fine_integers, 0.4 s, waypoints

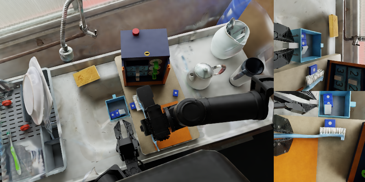R 280 -79 63, 16 0 -99, 4 -100 1, 8. L 335 26 11, 88 0 -48, 0 -100 1, 14. Camera 151 12 874, 33 -10 -94, -29 -96 0
27992,-7943,6315,31269,650,2477,823,33488,2624,1141,26936,37,16037,1405

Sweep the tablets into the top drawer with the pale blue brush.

27819,-4980,6266,31321,715,2440,0,33486,2630,1138,26922,58,16034,0
